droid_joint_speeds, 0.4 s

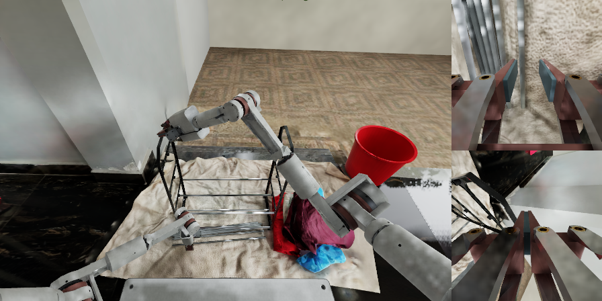R joints 155 -103 -126 -67 42 69 -100, 642 210 598, 43 70 -57, 29 49 82, 0. L joints -103 -94 141 -59 -6 68 36, 510 164 39, 6 1 -100, -99 -9 -6, 29. Torso joints 106. Base. Camera 113 1 1051, 71 0 -71, 0 -100 0

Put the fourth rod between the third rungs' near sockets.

[-0.03, -0.02, 0.05, 0.00, -0.04, 0.02, -0.04, 1.00, -0.02, 0.00, -0.02, 0.02, -0.02, -0.01, 0.02, 0.62, 0.000, 0.000, 0.000, 0.000]
